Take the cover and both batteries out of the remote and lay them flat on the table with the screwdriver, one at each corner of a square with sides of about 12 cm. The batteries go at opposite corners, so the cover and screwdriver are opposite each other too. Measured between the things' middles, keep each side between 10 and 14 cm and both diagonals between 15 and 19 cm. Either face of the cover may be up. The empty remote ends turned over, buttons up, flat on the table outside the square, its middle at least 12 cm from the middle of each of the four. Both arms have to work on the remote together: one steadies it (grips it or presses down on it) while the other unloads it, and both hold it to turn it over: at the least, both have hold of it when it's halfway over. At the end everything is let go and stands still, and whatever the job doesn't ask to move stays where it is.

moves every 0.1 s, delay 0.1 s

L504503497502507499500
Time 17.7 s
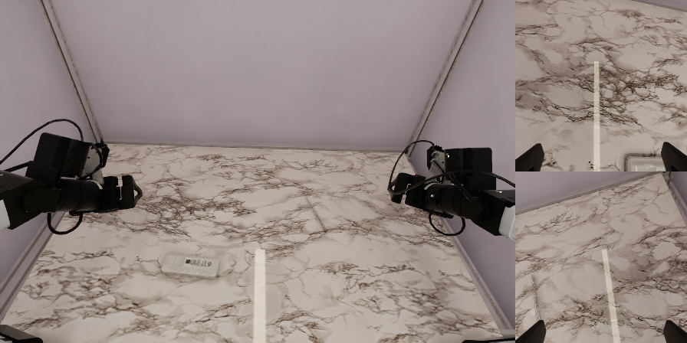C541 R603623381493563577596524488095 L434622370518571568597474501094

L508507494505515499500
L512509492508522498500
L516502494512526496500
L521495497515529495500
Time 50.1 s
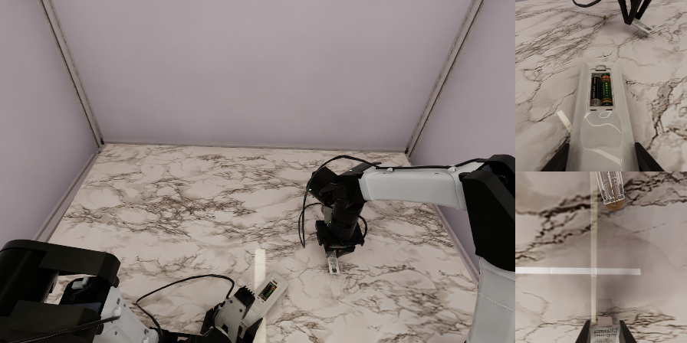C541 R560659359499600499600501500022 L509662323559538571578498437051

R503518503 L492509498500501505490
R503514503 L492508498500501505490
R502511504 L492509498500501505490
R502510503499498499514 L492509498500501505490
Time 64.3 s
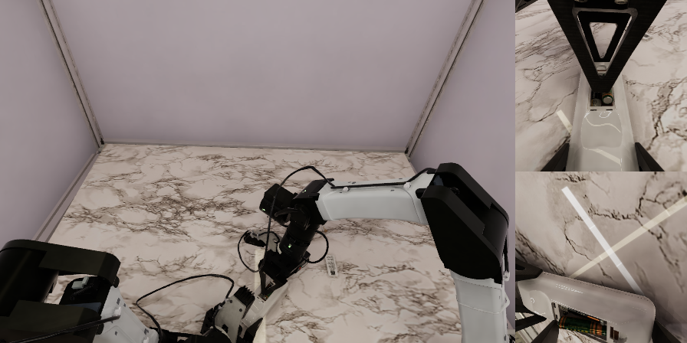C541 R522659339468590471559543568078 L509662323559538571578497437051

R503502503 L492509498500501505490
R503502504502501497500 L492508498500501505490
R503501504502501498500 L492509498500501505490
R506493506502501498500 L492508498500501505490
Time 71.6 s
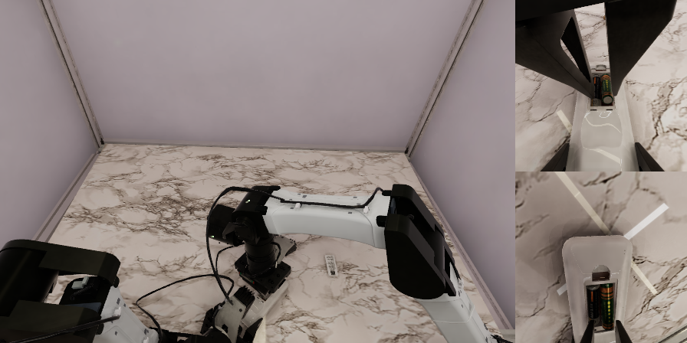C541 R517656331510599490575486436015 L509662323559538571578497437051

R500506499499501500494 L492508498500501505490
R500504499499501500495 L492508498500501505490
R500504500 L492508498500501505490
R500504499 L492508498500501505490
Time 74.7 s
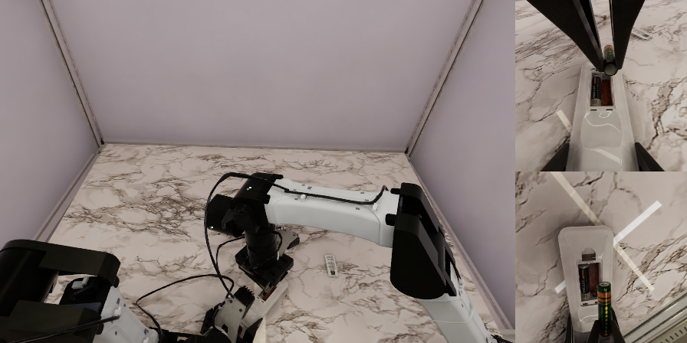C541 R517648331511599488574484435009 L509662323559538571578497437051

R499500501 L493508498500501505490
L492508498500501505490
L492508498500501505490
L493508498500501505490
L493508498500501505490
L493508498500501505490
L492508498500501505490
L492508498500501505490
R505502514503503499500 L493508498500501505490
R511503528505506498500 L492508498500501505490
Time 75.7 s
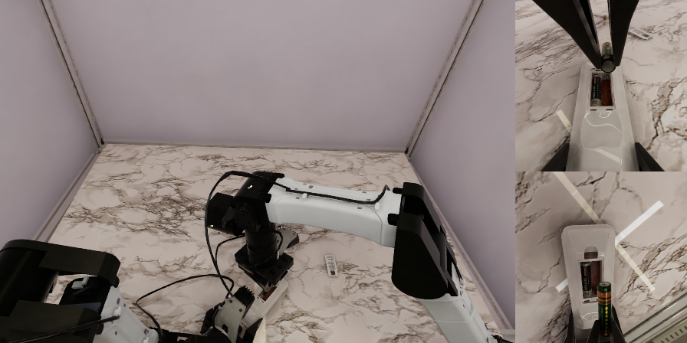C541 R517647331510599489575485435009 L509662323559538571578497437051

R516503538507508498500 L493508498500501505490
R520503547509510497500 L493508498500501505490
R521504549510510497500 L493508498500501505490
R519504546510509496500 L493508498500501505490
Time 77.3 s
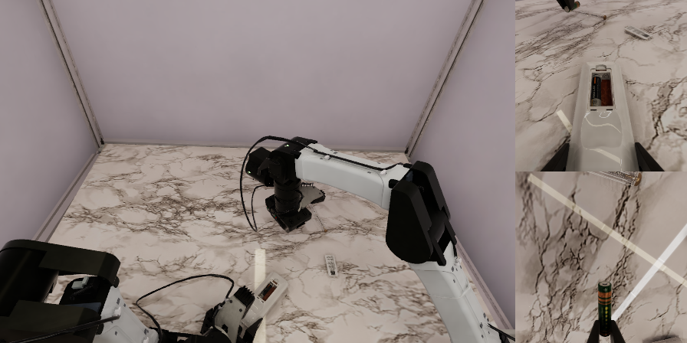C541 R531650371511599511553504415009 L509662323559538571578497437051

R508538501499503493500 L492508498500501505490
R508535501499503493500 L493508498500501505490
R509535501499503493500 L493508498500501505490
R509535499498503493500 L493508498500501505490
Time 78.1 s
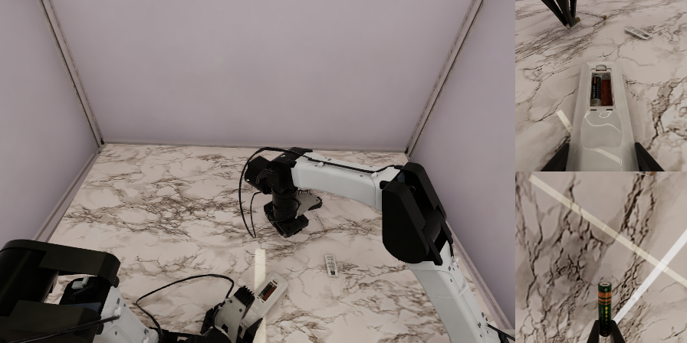C541 R531656372511599512553504415009 L509662323559538571578497437051

R510525498498503494515 L493508498500501505490
R510525498498503493512 L493508498500501505490
R510524498498503493500 L493508498500501505490
R509522498498502494500 L492508498500501505490
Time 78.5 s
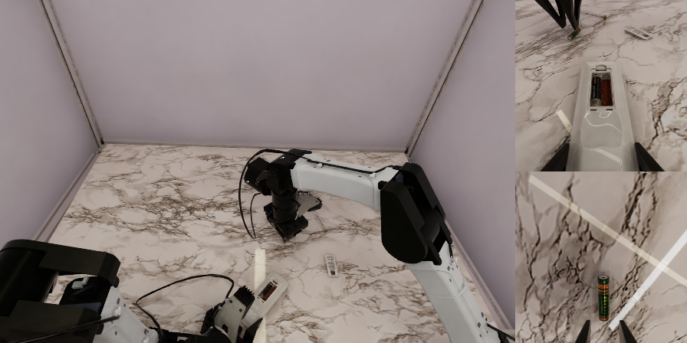C541 R531658372512599511552504415023 L509662323559538571578497437051

R507515498499501496500 L492508498500501505490
R504506499 L493508498500501505490
R500500500500500500500 L493508498500501505490
L492508498500501505490
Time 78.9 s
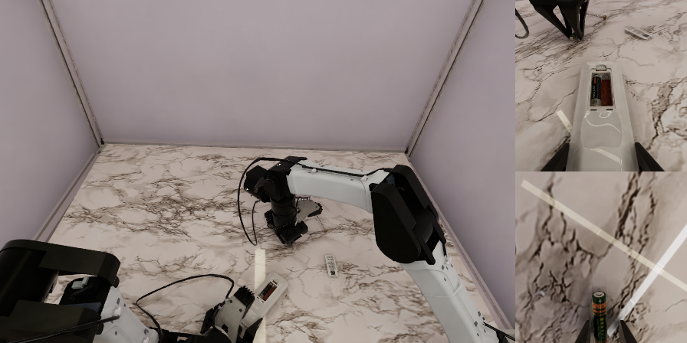C541 R532663371516598510551500414023 L509662323559538571578497437051

L492508498500501505490
L493508498500501505490
R501490499 L492508498500501505490
R501481499 L493508498500501505490
R495464491499496502500 L493508498500501505490
R490446483498492505500 L493508498500501505490
R483448471498489508506 L492508498500501505490
R477452460498486510506 L493508498500501505490
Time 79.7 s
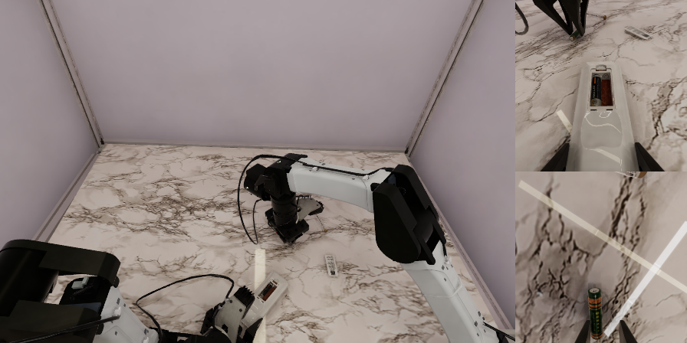C541 R533660370517598508552498414024 L509662323559538571578497437051

R471459450498484512500 L493508498500501505490
R475470458498487510500 L492508498500501505490
R475479461497487510505 L492508498500501505490
R475482463497488511505 L493508498500501505490
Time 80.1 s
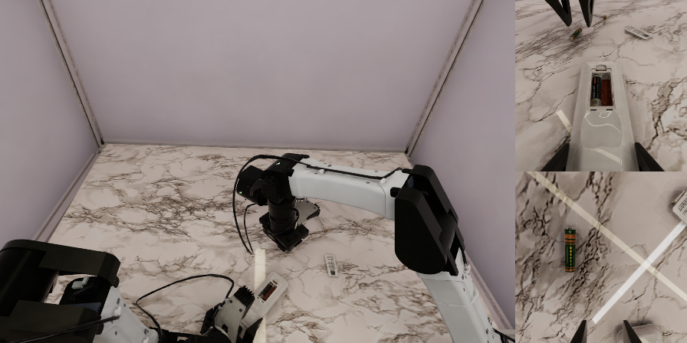C541 R528652358511599508561499421029 L509662323559538571578497437051

R473481457497487512500 L493508498500501505490
R475477464498488512500 L493508498500501505490
R472476465499488513505 L493508498500501505490
R474479469498489513505 L493508498500501505490
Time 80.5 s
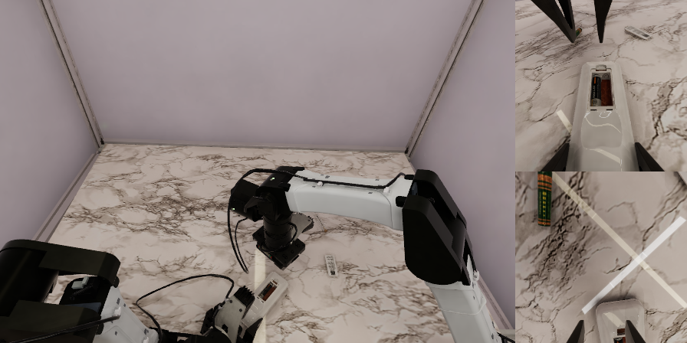C541 R524652348508600506568499426034 L509662323559538571578497437051

R477483469498489512500 L492508498500501505490
R478484469498489511500 L492508498500501505490
R479483475498491511500 L493508498500501505490
R483485483499493510500 L493508498500501505490
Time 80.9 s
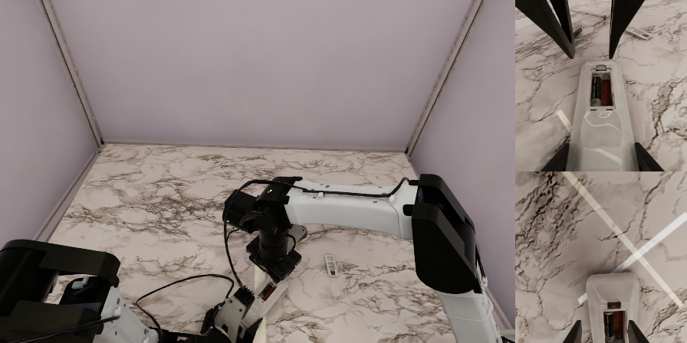C541 R520653340503600505572501431037 L509662323559538571578497437051

R486488490499495509500 L492508498500501505490
R490491492499496508500 L492508498500501505490
R490491493499496507500 L493508498500501505490
R490492493499496507500 L493508498500501505490
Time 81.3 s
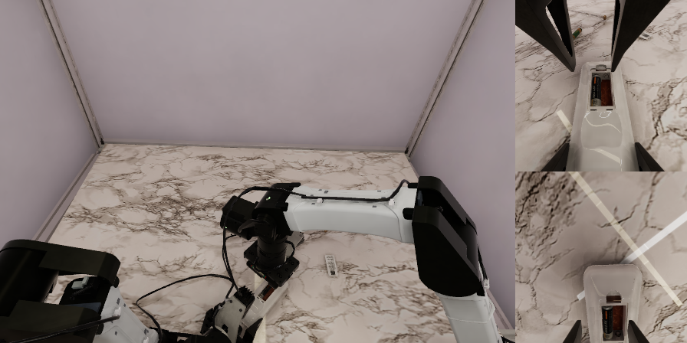C541 R519655338501600504573502432037 L509662323559538571578497437051

R489491493500496507500 L492508498500501505490
R490493493499496507500 L493508498500501505490
R490491493499496507500 L492508498500501505490
R489488493499496506500 L493508498500501505490
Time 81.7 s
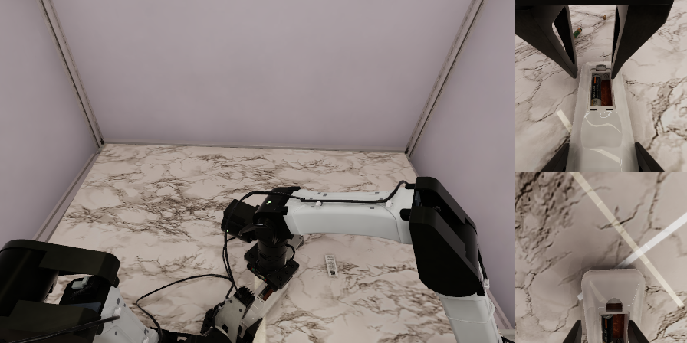C541 R519657338500600504573503432037 L509662323559538571578497437051

R489487493499496506500 L493508498500501505490
R489487493499496506500 L492508498500501505490
R489487493499496506500 L493508498500501505490
R489487493499496506500 L493508498500501505490
R490488493499496506500 L493508498500501505490
R492488495500496505500 L493508498500501505490
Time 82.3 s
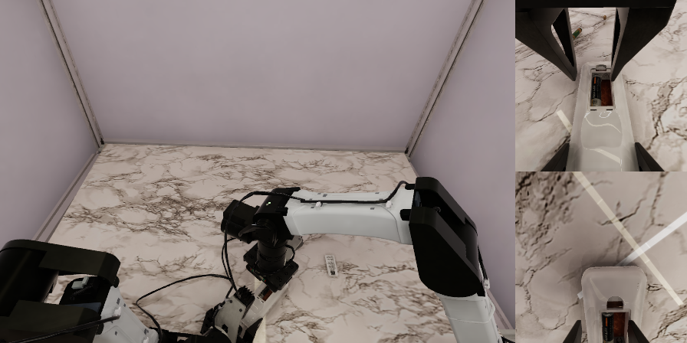C541 R518657337499600504574503433037 L509662323559538571578497437051

R496489498500498504500 L493508498500501505490
R499493501 L493508498500501505490
R501499501 L492508498500501505490
R502503502 L492508498500501505490
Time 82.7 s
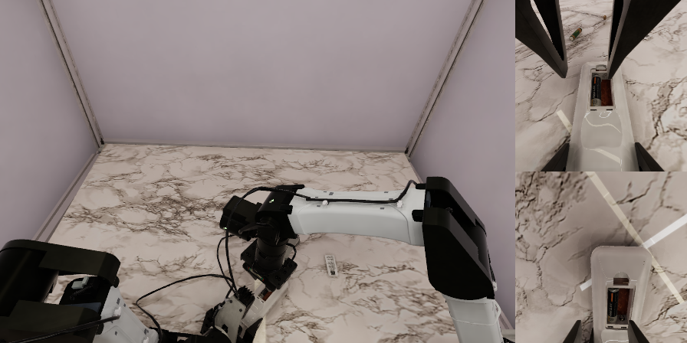C541 R516653336493600503576507435037 L509662323559538571578497437051

R503503502 L493508498500501505490
R503503502 L493508498500501505490
R502503501 L493508498500501505490
R502503501 L493508498500501505490
R502503500 L493508498500501505490
R502503501 L492508498500501505490
R502503500 L493508498500501505490
R502503500 L493508498500501505490
R501507501 L493508498500501505490
R500510503 L493508498500501505490
R499513504 L493508498500501505490
R499516505500501498500 L493508498500501505490
R499517505 L492508498500501505490
R499516505 L492508498500501505490
R499514504 L493508498500501505490
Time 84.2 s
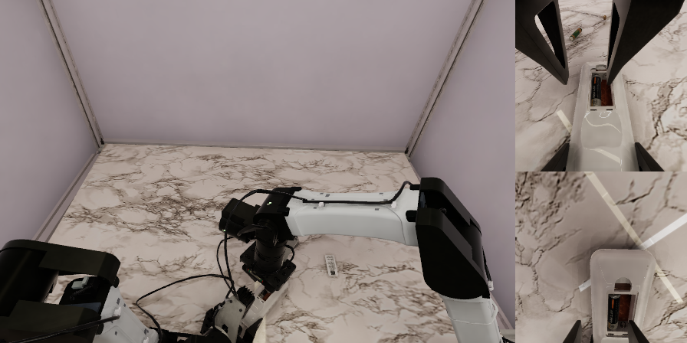C541 R515655336494600503576506435037 L509662323559538571578497437051

R500514504 L493508498500501505490
R501516503 L493508498500501505490
R502518503 L493508498500501505490
R501516503 L493508498500501505490
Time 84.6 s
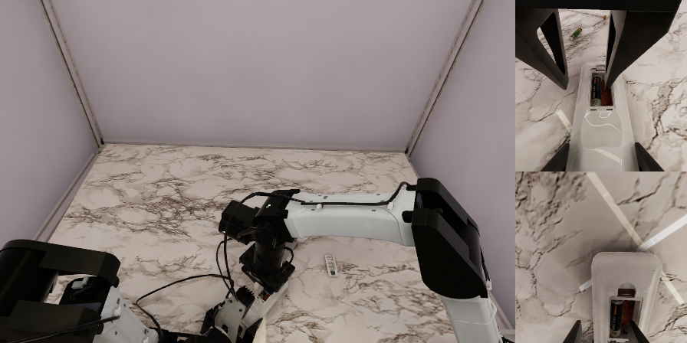C541 R515657336494600503576507435037 L509662323559538571578497437051

R501513503 L493508498500501505490
R501510503 L493508498500501505490
R501509503 L493508498500501505490
R501508503 L493508498500501505490
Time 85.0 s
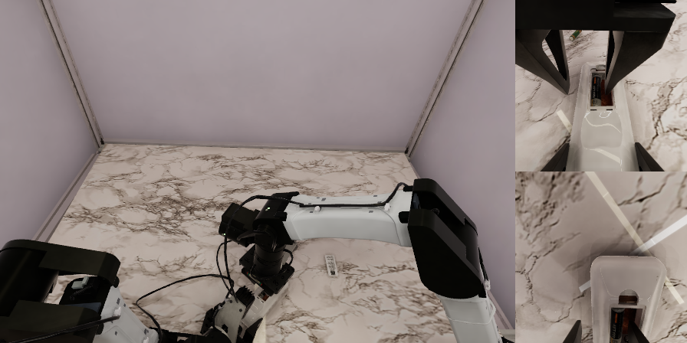C541 R515659336494600503576507435037 L509662323559538571578497437051

R501508503 L492508498500501505490
R502508503 L493508498500501505490
R502506502 L493508498500501505490
R502502502 L492508498500501505490
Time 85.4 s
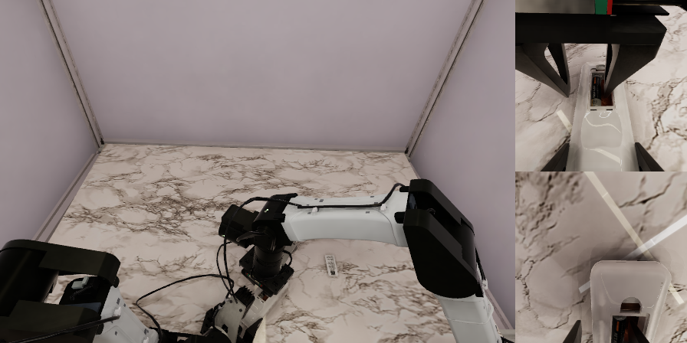C541 R515660337494600503576506435037 L509662323559538571578497437051

R501502502 L493508498500501505490
R501502502 L493508498500501505490
R501502502 L493508498500501505490
R501501501 L493508498500501505490
R501501501 L493508498500501505490
R501501501 L493508498500501505490
R501501501 L493508498500501505490
R501501501 L493508498500501505490
R501501501 L493508498500501505490
R501501501 L493508498500501505490
R501501501501500499495 L493508498500501505490
R502501501501500499495 L493508498500501505490
R502501500501500499492 L493508498500501505490
R501501500501500500492 L493508498500501505490
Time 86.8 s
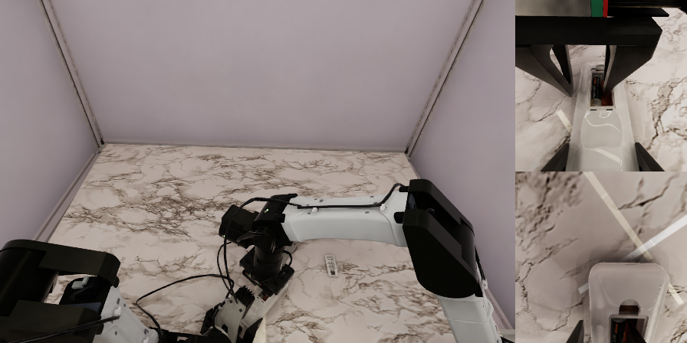C541 R515660337495600503576506435032 L509662323559538571578497437051

R501501500501500500492 L493508498500501505490
R501501500501500501492 L493508498500501505490
R500501500501500501493 L493508498500501505490
R501501499501500500494 L493508498500501505490
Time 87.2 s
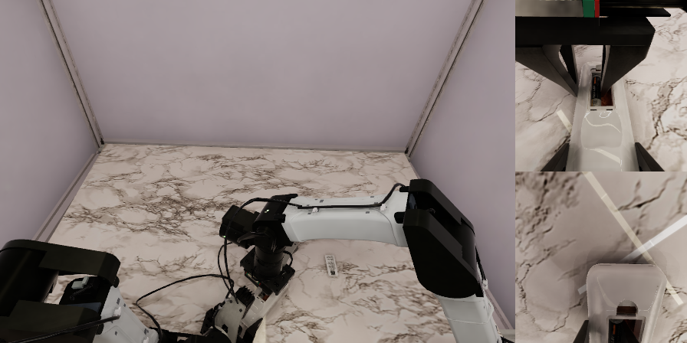C541 R516660337495600503576506435025 L509662323559538571578497437051

R501500499498500498495 L493508498500501505490
R501500499497500495495 L493508498500501505490
R501500500495500493506 L493508498500501505490
R500499500493500492500 L492508498500501505490
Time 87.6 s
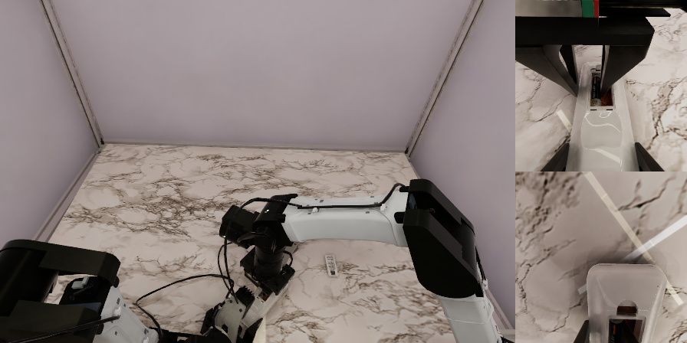C541 R516660337496600503576504435025 L509662323559538571578497437051

R501499499493500492500 L493508498500501505490
R501499499492500492500 L493508498501501505490
R500499499492500492500 L493508498501501505490
R500499499491500492500 L493508498501501505490
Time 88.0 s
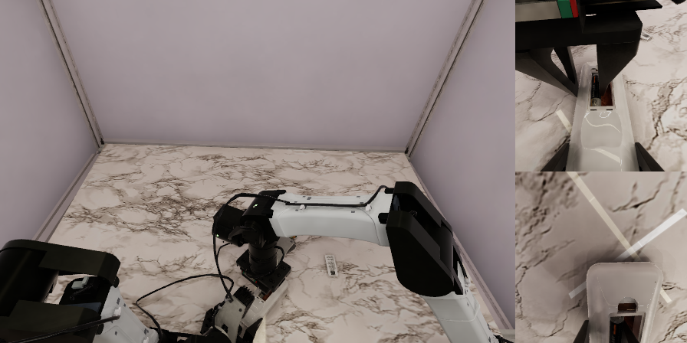C541 R516660337505600498576495435025 L509662323559538571578497438051

R500499499492501495500 L493508498501501506490
R500499499494501498500 L493508498501501506490
R500499499495501500514 L493508498501501506490
R500499500496501501512 L493508498501501506490
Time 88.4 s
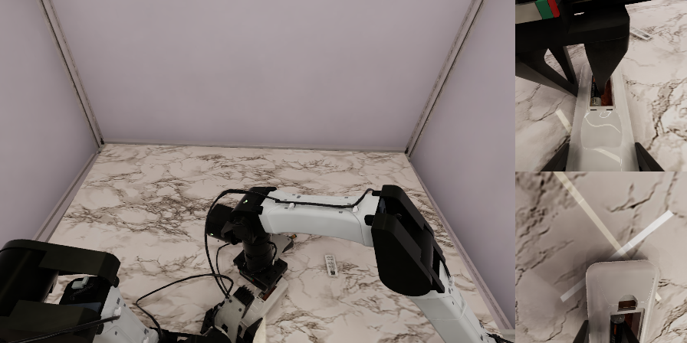C541 R516660337511599495575488435027 L509662323559538571578496438051

R498499500496501501509 L493508498501501506490
R497495497497499501500 L493508498501501505490
R496495495498498501500 L493508498501501505490
R496495495 L493508498501501505490
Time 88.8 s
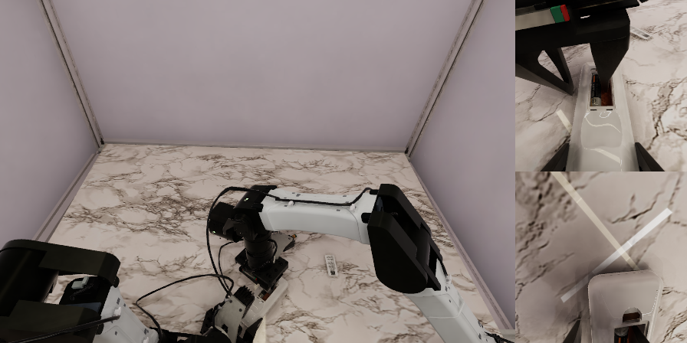C541 R516661338511599493574487434037 L509662323559538571578497437051

R497493494 L493508498500501505490
R498490493 L493508498500501505490
R499486494 L493508498500501505490
R499481495 L493508498500501505490
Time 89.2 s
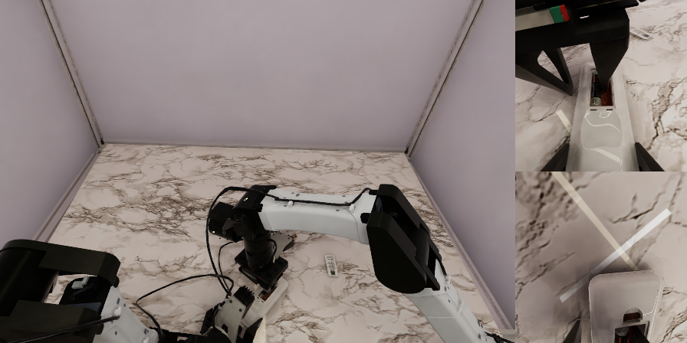C541 R516661338512599493575486435037 L509662323559538571578497437051

R499477495499495502500 L493508498500501505490
R499474494499491503500 L493508498500501505490
R500476494499484503500 L493508498500501505490
R500477494499478504500 L493508498500501505490
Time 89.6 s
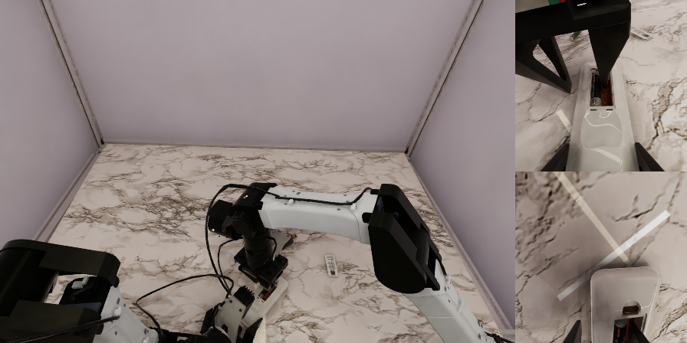C541 R516659338512599492577486438037 L509662323559538571578497437051

R499477494500474505500 L493508498500501505490
R499476494501472505500 L493508498500501505490
R499475494501471506500 L493508498500501505490
R499474494502470506500 L493508498500501505490
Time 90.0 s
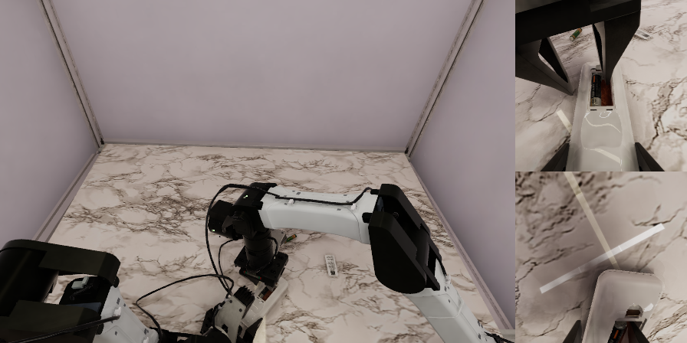C541 R517659338512599492589486456037 L509662323559538571578497437051

R499475494503470507506 L493508498500501505490
R499476495503470506506 L493508498500501505490
R498477495504470507505 L493508498500501505490
R498478496504470506500 L493508498500501505490
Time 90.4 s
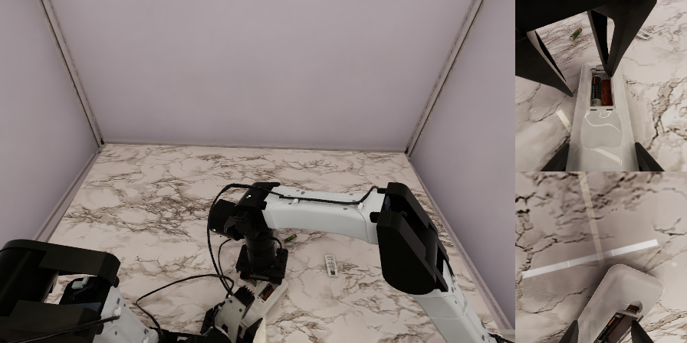C541 R517657338510599493597489481042 L509662323559538571578497437051

R498478496504469506500 L493508498500501505490
R496477497504469507500 L493508498500501505490
R496477497504469508500 L493508498500501505490
R497477497504469508500 L493508498500501505490
